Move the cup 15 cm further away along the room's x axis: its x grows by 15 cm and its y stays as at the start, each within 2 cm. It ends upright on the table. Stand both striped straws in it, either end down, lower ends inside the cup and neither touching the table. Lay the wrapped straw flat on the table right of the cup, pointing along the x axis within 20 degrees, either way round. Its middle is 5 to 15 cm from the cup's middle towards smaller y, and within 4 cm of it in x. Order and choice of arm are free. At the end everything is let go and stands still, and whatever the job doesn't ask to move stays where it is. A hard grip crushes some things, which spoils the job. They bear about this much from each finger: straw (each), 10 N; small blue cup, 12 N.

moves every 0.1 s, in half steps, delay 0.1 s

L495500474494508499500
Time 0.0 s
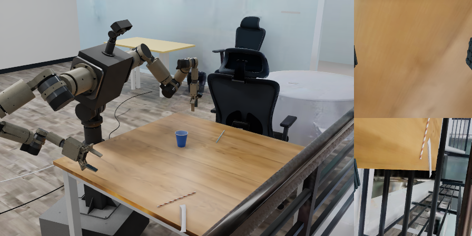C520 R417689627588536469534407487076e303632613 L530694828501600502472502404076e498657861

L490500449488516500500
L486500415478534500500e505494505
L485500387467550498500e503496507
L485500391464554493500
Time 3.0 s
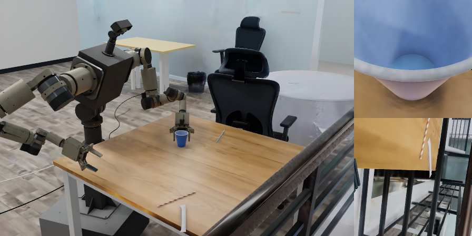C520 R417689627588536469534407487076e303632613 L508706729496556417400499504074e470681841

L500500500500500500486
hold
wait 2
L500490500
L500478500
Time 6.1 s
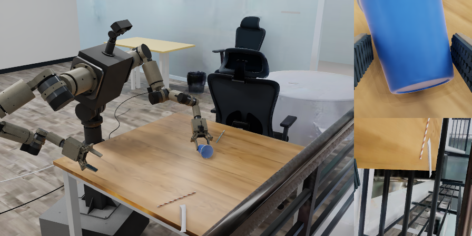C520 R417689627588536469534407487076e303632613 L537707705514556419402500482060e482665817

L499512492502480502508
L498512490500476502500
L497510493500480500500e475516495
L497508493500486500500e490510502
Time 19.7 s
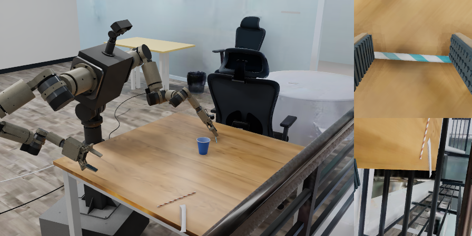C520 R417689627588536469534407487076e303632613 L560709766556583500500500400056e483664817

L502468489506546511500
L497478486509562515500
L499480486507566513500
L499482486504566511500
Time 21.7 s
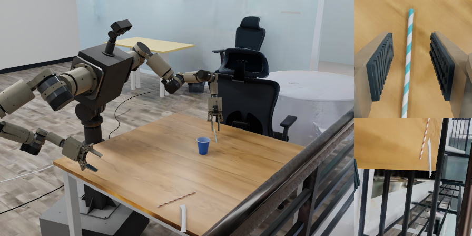C520 R417689627588536469534407487076e303632613 L558703758502586449400501498025e506643835

L506548523
L503534507
L500522502e490514492
L498510500e492512491
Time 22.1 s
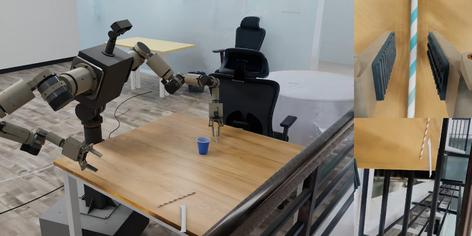C520 R417689627588536469534407487076e303632613 L559710761500587451400500500025e505644835

L498502498498500500481
L500500500500500500481
L500500500500500500491
hold
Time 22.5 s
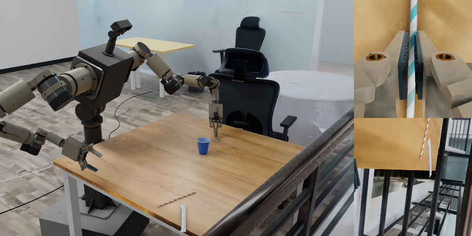C520 R417689627588536469534407487076e303632613 L559711761500587450400500500004e504645834

hold
hold
L500492500
L500484500
L500472500
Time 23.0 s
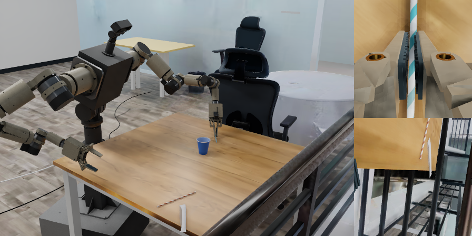C520 R417689627588536469534407487076e303632613 L559710761500587450400500500004e505645834

L500460500
L502462500
L502468500
L502484500
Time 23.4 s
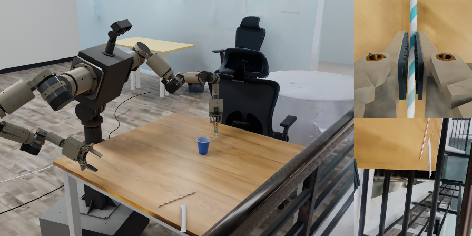C520 R417689627588536469534407487076e303632613 L559703761500587450400500500004e506643835

hold
hold
hold
L497480484489500498500
L494462469479500496500
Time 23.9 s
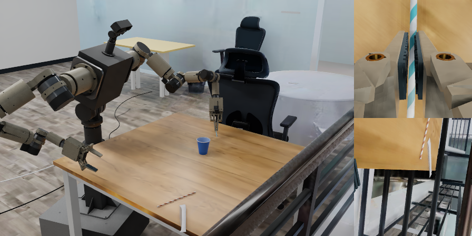C520 R417689627588536469534407487076e303632613 L559700760500586449400500500004e505643835

L488450437460500495500
L485438409442500495500
L479436400436498498500
L476434393435494502500
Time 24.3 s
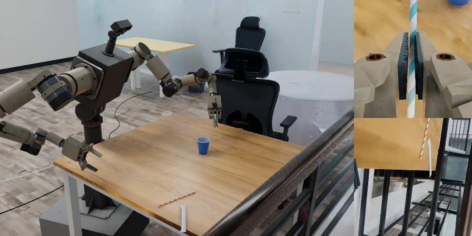C520 R417689627588536469534407487076e303632613 L556687744503562422400504499004e500653836

L474432395440490505500
L472430397442488507500
L469424400445484508500
L466422405449482512500
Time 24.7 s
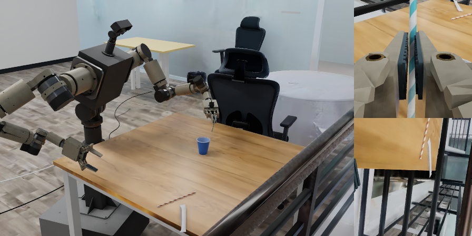C520 R417689627588536469534407487076e303632613 L551671720510519402401498489004e486664827

L463430409453474509500
L461436414455466509500
L470498451475482507500e449520479
L485558487494496503500e508514529
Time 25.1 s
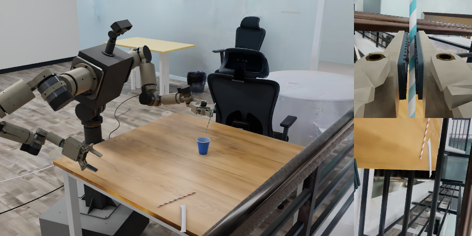C520 R417689627588536469534407487076e303632613 L544657702530487405405486472004e467671812

L496578501
L498578502
L499572504
L499568504e524482498
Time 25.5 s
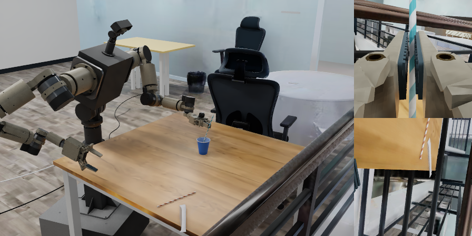C520 R417689627588536469534407487076e303632613 L543673701531486406405485471004e469671815

L500550502e531480500
L503536504
L502518502
hold
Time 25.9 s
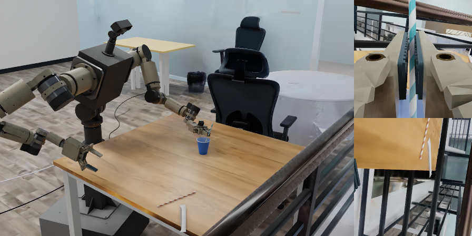C520 R417689627588536469534407487076e303632613 L542683702531486406405485471004e473668814

hold
hold
R517502484503496504480 L500500500500500500536
R535504469503494507480 L500500500500500500536
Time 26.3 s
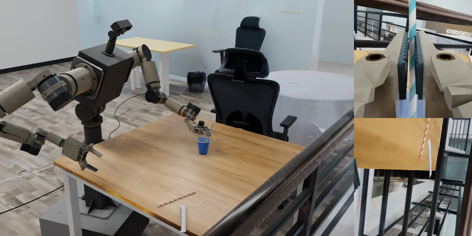C520 R418689626588537470535407487074e304631611 L543683702531486406406485471010e473668814

R543502435507490517485 L496496513500500500525
R547504404513488524500 L491492526500500500506
R551500393516492530500 L481490550
R552498388519494535500 L477486572e469560595
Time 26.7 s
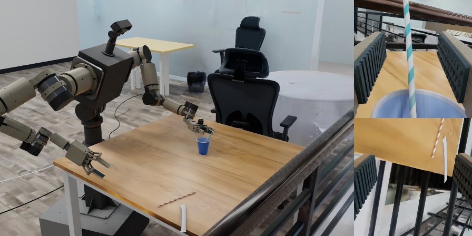C520 R427691610582553480550416481056e316616596 L541681706531486406406485471040e469673819

R559494405519500535500e628356435 L489488583505496493500e482548607
R565494423518508533500e633386459 L503490589510490486500
R571494446520512529500 L539494586514484479500
R576496459522516528500 L568502581519482472500
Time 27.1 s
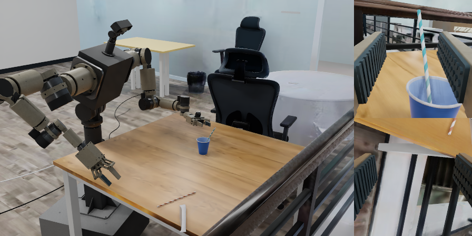C520 R440691590564576488569436466056e344588583 L542678725536488408407494464040e465682838

R598494469526520530500e697396532 L572500570516484477500
R620494475528526531500e724410564 L566500561513488483500
R624498489526528530500 L547500544510492488500
R627500505528530527500 L530498531505496495500e505498503
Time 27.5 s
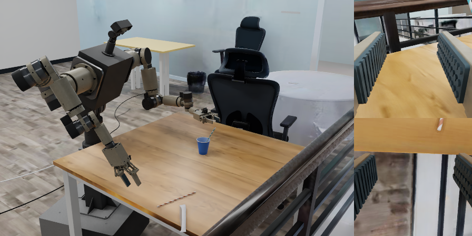C520 R462691584542590497572465440056e384571590 L557678739544492411412514455040e468681846

R619508514527530523500 L513500516e499500496
R612514520524526520500 L503500504
R587520518520520519500
R566524516515518513500
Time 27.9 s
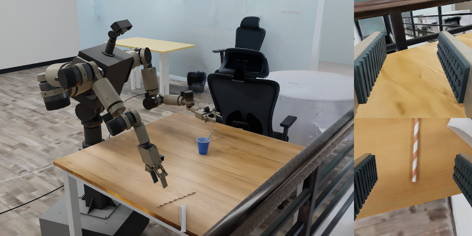C520 R487692587527596510560492420056e417581605 L559678742545492411412515454040e469681846

R541528511509512506500
R520532506505504503500
R509518504
R502506502
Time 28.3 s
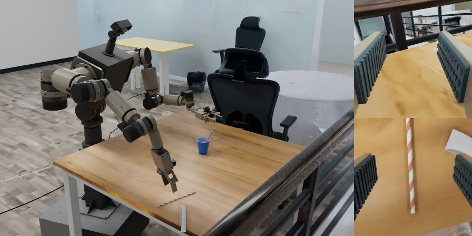C520 R495697589523596514554500416056e426596608 L559678742545492411412515454040e469681846

R500500500
hold
hold
hold
R512516510498498500468
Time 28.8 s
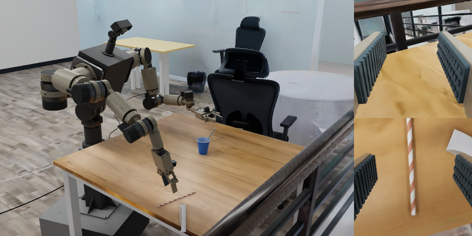C520 R496698589522596514554500416056e426598608 L559678742545492411412515454040e469681846

R522534520498494502468
R526548528498492502478
R530558529498492502495
R518548519498494502500
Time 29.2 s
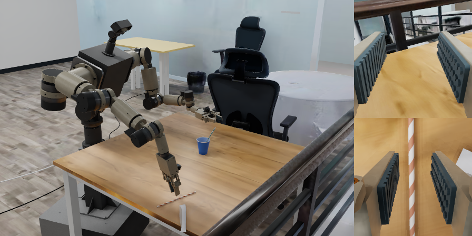C520 R501705593521597514558499418024e429608610 L559678742545492411412515454040e469681846

R503542507
R503522504
R500512502
R500506502502500502482
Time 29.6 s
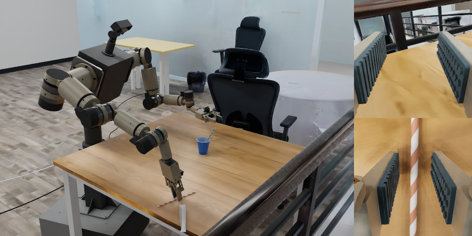C520 R502712595520597513559499419024e430622613 L559678742545492411412515454040e469681846

R500502502502500502482
R502500500500500500489
R500500500
R500500500
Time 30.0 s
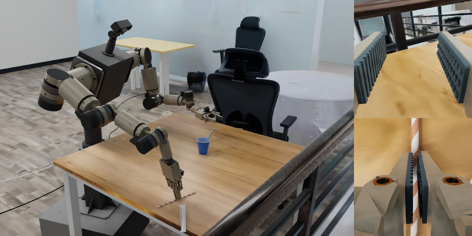C520 R503712595520597514559499419003e430623613 L559678742545492411412515454040e469681846

R498498500
R498496500
hold
R500494500
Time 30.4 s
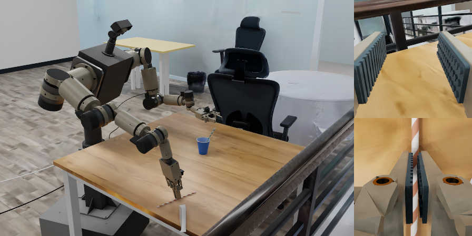C520 R503711595520597514559499419003e430622613 L559678742545492411412515454040e469681846

R500486500
R500470500
R500458500e498420488
R500462498e499424492
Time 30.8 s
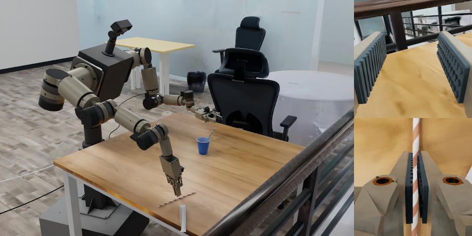C520 R502707595519597514559500419003e430618612 L559678742545492411412515454040e469681846

R503462506
R500482500
R500496498
hold
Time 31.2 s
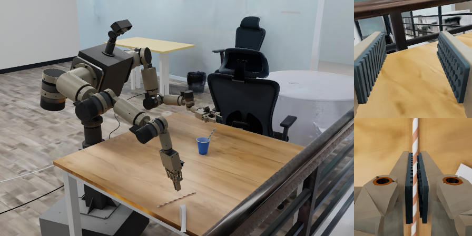C520 R503701595520597514559499419003e430608611 L559678742545492411412515454040e469681846

hold
hold
R500498498497504496540
R497498496497508494540
R493492493494518491540
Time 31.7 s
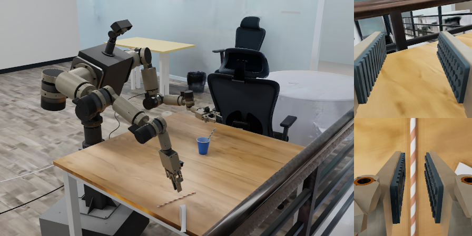C520 R502701595522597512557497418024e429603610 L559678742545492411412515454040e469681846

R492490489489526486522
R478478480493526483509
R468470469497524482500
R475482484508496500500
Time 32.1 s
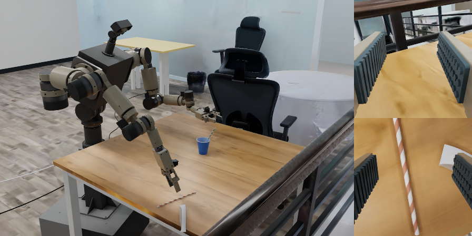C520 R499698591534594501540486409055e423588606 L559678742545492411412515454040e469681846

R482496501518470519500
R492506500513476514500
R498510500505486507500
R498506500503494504500
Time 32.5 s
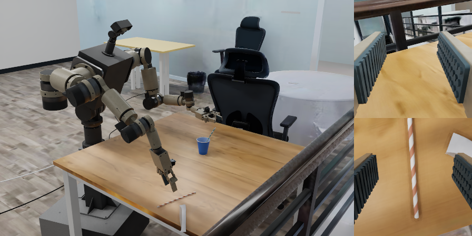C520 R496697590525596514553498415055e422592604 L559678742545492411412515454040e469681846

hold
hold
hold
hold
R514516510498498502469
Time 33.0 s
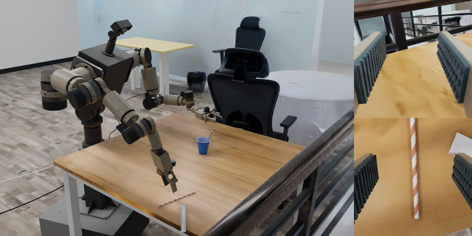C520 R495698590524596515554499416055e424596604 L559678742545492411412515454040e469681846

R526534518498496502469
R531548525497494505479
R533556526495492507500
R520550519499496504500
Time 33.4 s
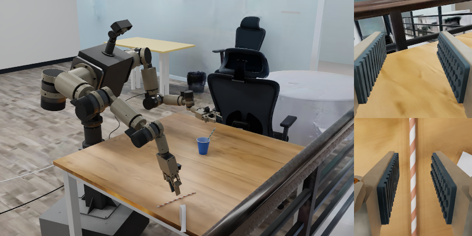C520 R501705594521597514558499418024e429607609 L559678742545492411412515454040e469681846

R506542509
R503524504
R500512502
R500504500500500500481
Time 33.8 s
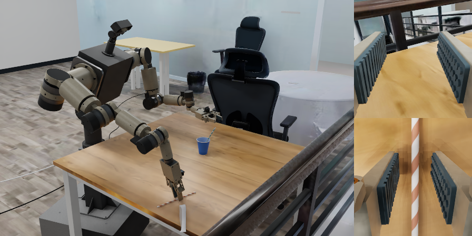C520 R503712596520597514558499419024e431623614 L559678742545492411412515454040e469681846

R500500500500500500481
R500502500500498500489
hold
hold
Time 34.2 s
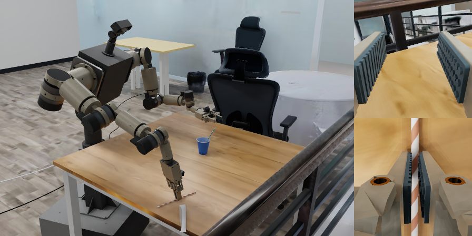C520 R503712595520597514559499419005e431623614 L559678742545492411412515454040e469681846

hold
R500494502
R500484502
R500470500
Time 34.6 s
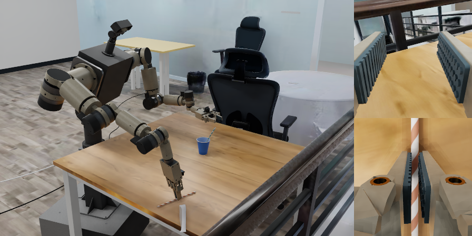C520 R503712596520597514559500419005e431622614 L559678742545492411412515454040e469681846

R500462498
R500464498
R500468498e497442486
R500480498
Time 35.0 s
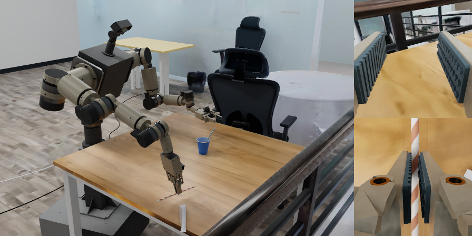C520 R503704596520597514559500419005e431613612 L559678742545492411412515454040e469681846

R502494502
hold
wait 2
R503494504502502498500
R506488509
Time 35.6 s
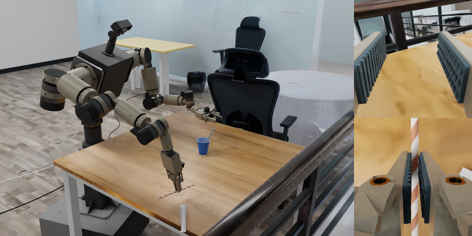C520 R504703596520597514559499419005e431609611 L559678742545492411412515454040e469681846

R522470532502506491500
R541458553505510485500e489420498
R555448575508510480500
R568446593509512474500
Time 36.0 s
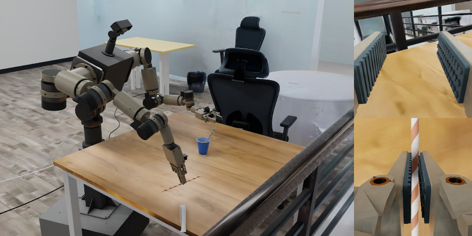C520 R510696605530594516554497416005e429598611 L559678742545492411412515454040e469681846

R567448597509512474500
R566450602507512474500
R560452601507510472500
R553456600507508472500
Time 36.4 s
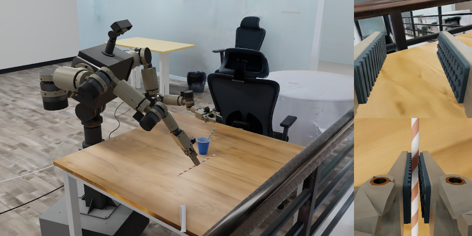C520 R526684626551584517544492410005e428587614 L559678742545492411412515454040e469681846

R546460595507508472500
R540462592507506472500
R535466591505506475500
R531468590505506475500
